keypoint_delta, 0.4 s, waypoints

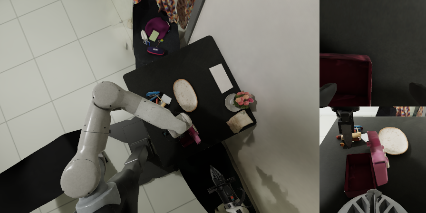R 283 735 -278, -37 50 78, 91 0 43, 0. L 98 830 -63, 2 100 -9, -57 8 82, 81. Camera 940, 1 100 7, 100 -1 0

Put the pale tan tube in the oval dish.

R500500500500500500500500500 L420462628491493520497508513
